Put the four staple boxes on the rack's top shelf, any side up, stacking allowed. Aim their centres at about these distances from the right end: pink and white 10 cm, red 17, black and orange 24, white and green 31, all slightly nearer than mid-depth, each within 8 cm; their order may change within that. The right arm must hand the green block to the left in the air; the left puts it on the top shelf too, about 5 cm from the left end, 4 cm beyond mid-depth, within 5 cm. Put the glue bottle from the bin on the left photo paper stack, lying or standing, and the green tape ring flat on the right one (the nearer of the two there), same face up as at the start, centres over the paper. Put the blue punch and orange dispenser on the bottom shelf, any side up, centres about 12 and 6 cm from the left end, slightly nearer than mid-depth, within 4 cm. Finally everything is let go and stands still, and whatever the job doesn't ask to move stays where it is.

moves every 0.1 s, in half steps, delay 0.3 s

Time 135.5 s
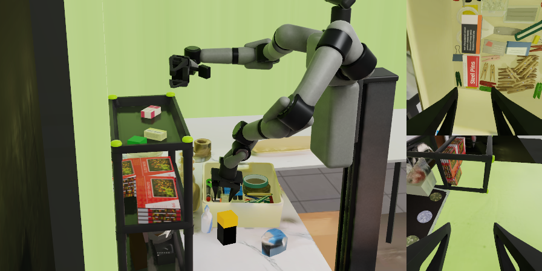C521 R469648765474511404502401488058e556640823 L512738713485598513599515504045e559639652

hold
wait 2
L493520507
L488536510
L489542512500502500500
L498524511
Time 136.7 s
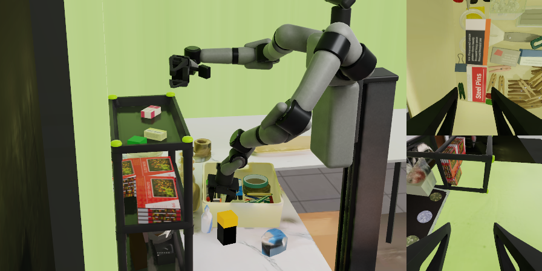C521 R469648765474511404502401488058e556640823 L508745716482597514598517502045e558644656

L499512503
L501514502
L500514500
L500512500
L500508500499500498472
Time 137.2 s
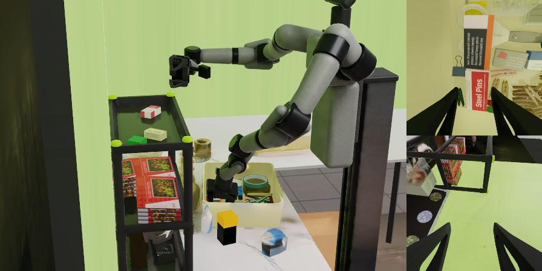C521 R469648765474511404502401488058e556640823 L508749716482597514598517503045e558647658

L503504501499500498472
L503500501499500498484
L502500499499500498488
L503500501501500497488
L502500499501500497488
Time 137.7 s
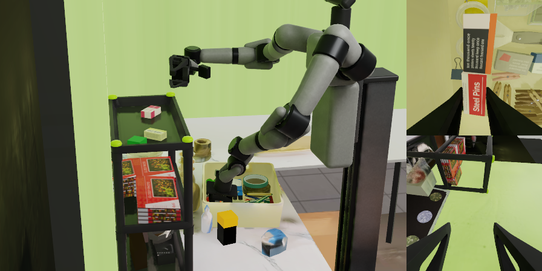C521 R469648765474511404502401488058e556640823 L507751716482597514598517503030e558648659

hold
hold
L503502498
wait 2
L498480494
L496458490
L499422498
L504400500498502501490
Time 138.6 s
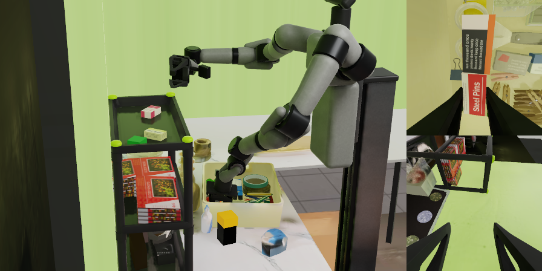C521 R469648765474511404502401488058e556640823 L508751717484598514599516502030e558647658

L503386493
L496386479
L487388456497498499490
L482388452e520424454
L475386450e527426457
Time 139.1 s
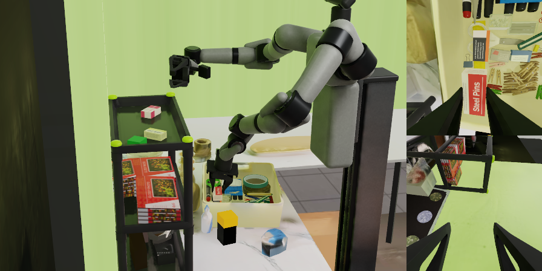C521 R469648765474511404502401488058e556640823 L508729717484597516599516501030e557635652

L477390446500498500490
L478392443
L476388447
L479390449499498503490
L481392448
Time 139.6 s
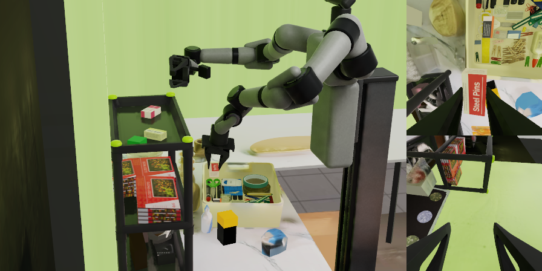C521 R469648765474511404502401488058e556640823 L504703705486598514599514502030e562616642

L481390448498498501490
L481388448498496501490e545450481
L484390449e545458481
L486396448499498503490
L486396445499496503490
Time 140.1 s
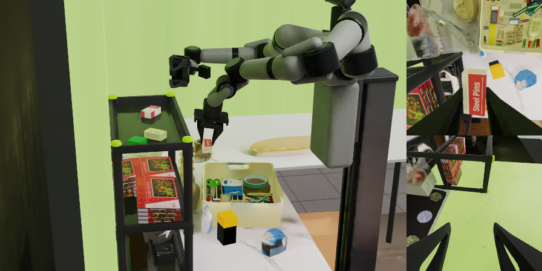C521 R469648765474511404502401488058e556640823 L498677692486598514599513504030e572598637

L482390445500496504490
L477390441499494506490
L480396442498494504490
L471402440499494503490
L462404436499494506490e501490502
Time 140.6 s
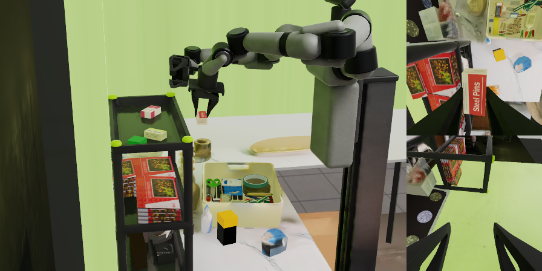C521 R469648765474511404502401488058e556640823 L494650679485598513599515506030e581588635

L452436440499494506490e485504502
L448468452
L447496453500496500490
L466498479
L461500480
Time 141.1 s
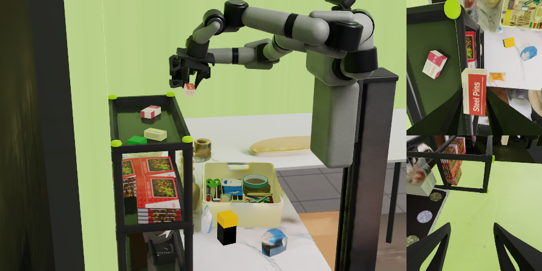C521 R469648765474511404502401488058e556640823 L485627664479597511597519511030e583584636

L448504471499500503490
L437510460499496506490
L462516477
L464524488
L459528484501500502490
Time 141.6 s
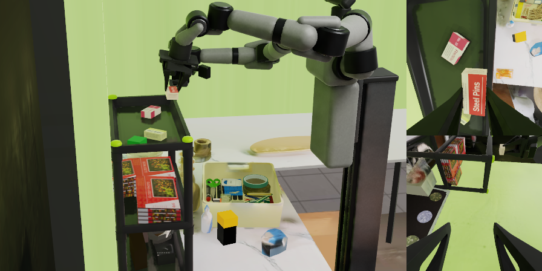C521 R469648765474511404502401488058e556640823 L473626654478597510597521514030e575587638

L457528480e468512520
L470532486e476506518
L477526498
L482520505
L487520501
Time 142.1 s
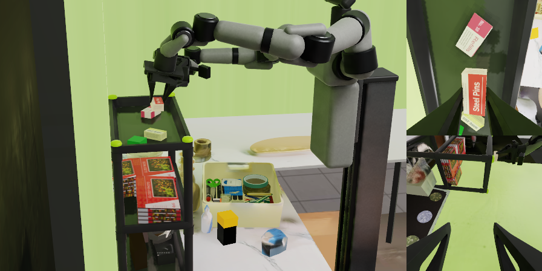C521 R469648765474511404502401488058e556640823 L465633648478597511597520516030e567591641

L490518499499500506490
L492516498
L493514500
L492514503
L492514503
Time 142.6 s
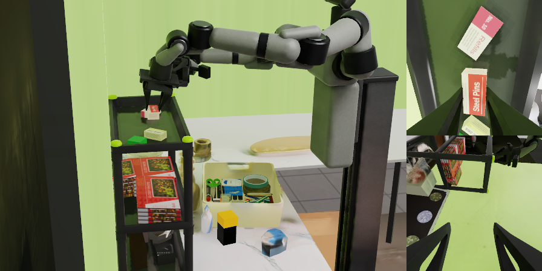C521 R469648765474511404502401488058e556640823 L462637648477597511597521515030e565593642

L493514500e495496508
L494508502498500501514e495494508
L495504503500500500514
L493492507500500504512
L495496503
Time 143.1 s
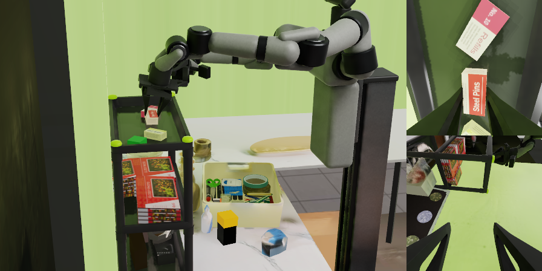C521 R469648765474511404502401488058e556640823 L462641647478597510597521515031e565594643

L497498502
L496496505
L498498504
hold
hold
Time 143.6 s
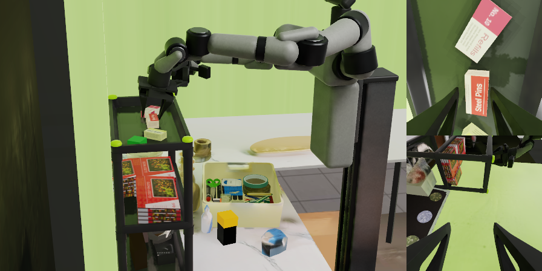C521 R469648765474511404502401488058e556640823 L461642647477597511597521516042e564594643

hold
hold
L504474500
L511450498
L534428512497510499500
L553422528493518497500
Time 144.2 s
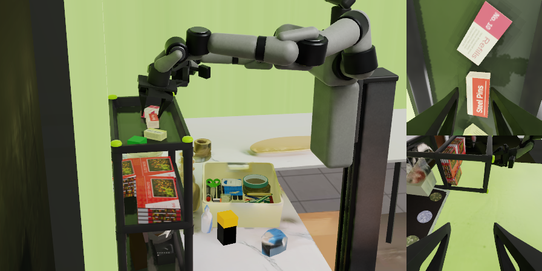C521 R469648765474511404502401488058e556640823 L460641648476597511596522515042e565593643

L559450541492524498532
L558486543492526498532
L556508543491524496520
L554514539492524498500
L551512543491524501500
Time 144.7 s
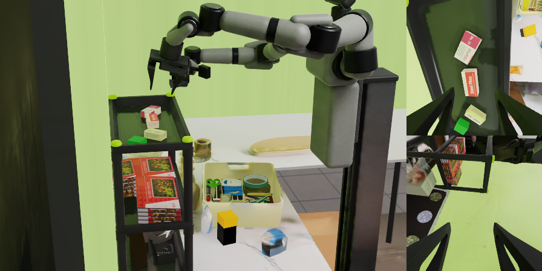C521 R469648765474511404502401488058e556640823 L470626655476597510597523502062e572586641

L551510546491526501500
L533510526494516499500
L531514526496514500500
L539522535494520502500
L548530550491526501500
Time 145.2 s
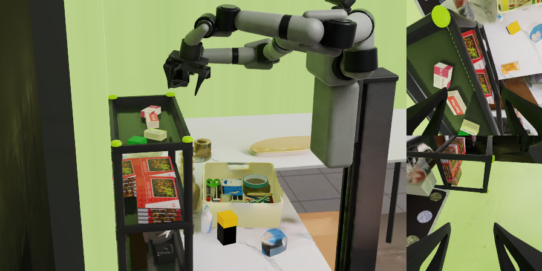C521 R469648765474511404502401488058e556640823 L482630667480598507596521480073e581583638

L528516529494516502500
L519524523494516502500
L519540526492520503500
L531558545492526498500
L519536530494516499500
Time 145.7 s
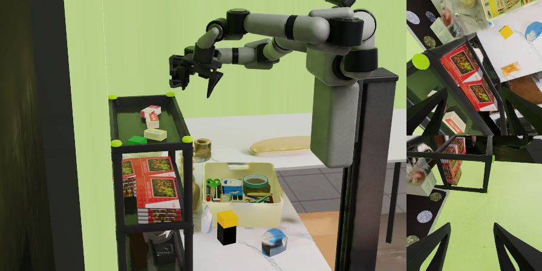C521 R469648765474511404502401488058e556640823 L491634677481598507591521464073e585582637

L511540524494514502500
L507554529492520503500
L515572543493524500500
L510550531496518498500
L507546529496516500500
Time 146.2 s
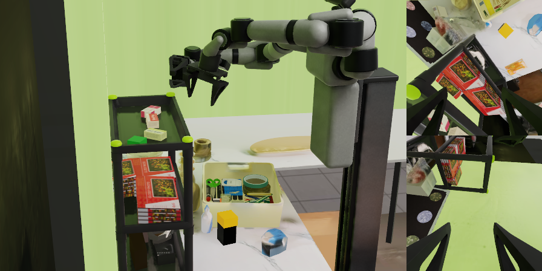C521 R469648765474511404502401488058e556640823 L495643683479598504585520450073e584583637

L502556529494518502500
L509572540494524499500e466542498
L509554530496518498500e473536496
L508552528497516499500
L504556528494518502500
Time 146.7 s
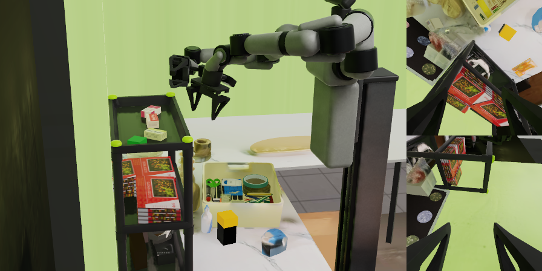C521 R469648765474511404502401488058e556640823 L497657691479598502576518437073e579587637

L507570538494522502500
L510556527496516498500
L502550522496516500500
L501560523495518503500
L505572535494522502500e469550508
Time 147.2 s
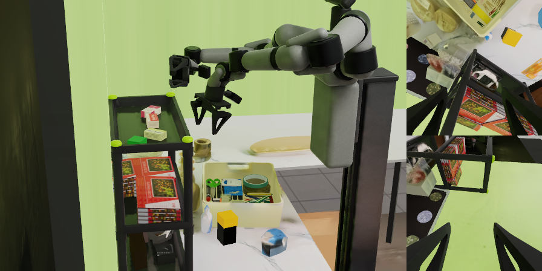C521 R469648765474511404502401488058e556640823 L499671699480598502565515425073e572595638

L508556523494514499500e479544504
L508554521496514500500
L504558521494518502500
L509572530494520502500
L511556524496514500500
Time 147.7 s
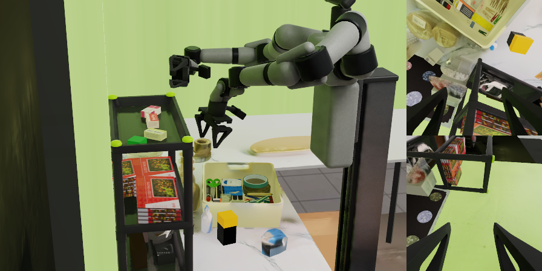C521 R469648765474511404502401488058e556640823 L500684706478597502554514417073e567603640

L506550525496516500500
L503560524495518503500
L508570531495520503500e479554518
L515556524494516499500e486546511
L512552523496516500500
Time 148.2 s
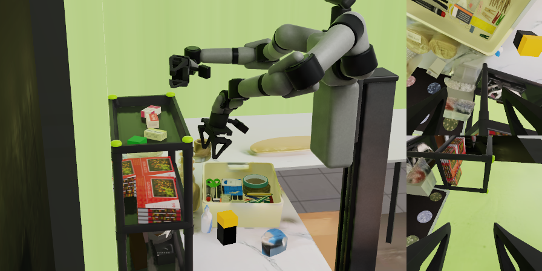C521 R469648765474511404502401488058e556640823 L501696712475597501541511410073e562610644

L508560523493518504500
L511572529492520503500
L516556525496516498500
L510548527497516502500
L508558528494520506500
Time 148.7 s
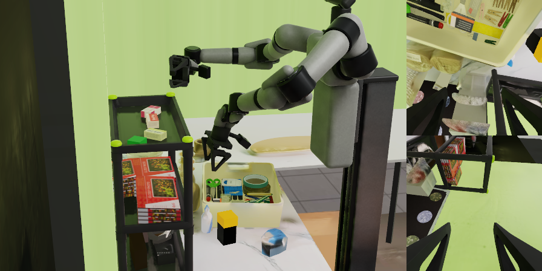C521 R469648765474511404502401488058e556640823 L503710718473596501528508404073e557619648

L515568531495520503500e491554527
L516552525497516499500e497546518
L512544519496512500500
L505538516495512503500
L506534517498512504500
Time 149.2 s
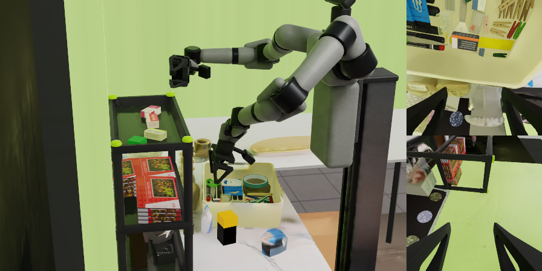C521 R469648765474511404502401488058e556640823 L506724725472596502513506401073e554628654

L514534515497510499500
L506528510497508499500
L503520508497508502500
L506518506498506501500
L505518504498506501500
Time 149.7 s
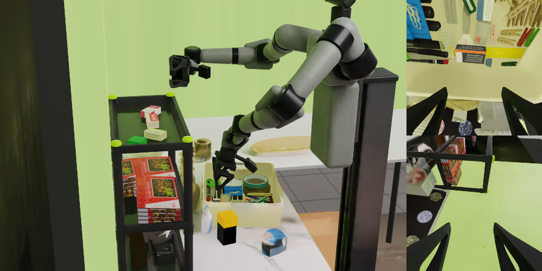C521 R469648765474511404502401488058e556640823 L507731729470595502505504400073e553634658

L504518502
L505518504496506500500
L505516504497506499500
L504512502
L502508499
